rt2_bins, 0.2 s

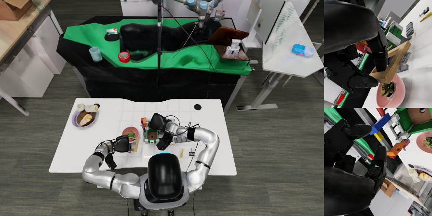R 336 11 264, 44 -4 -90, 24 97 7, 32, tips -9 67 128, 0 108 126, -44 50 62. L 295 220 138, 59 11 -80, 15 96 24, 14, tips -14 -77 124, -12 -100 123, -52 -47 58. Camera -146 11 1138, 57 -3 -82, -7 -100 -1

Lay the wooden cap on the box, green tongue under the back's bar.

0 142 119 149 130 119 118 159 128 128 128 128 128 128 128 128 128 109 115 144 114 144 112 255 128 128 128 128 128 128 128 128 128
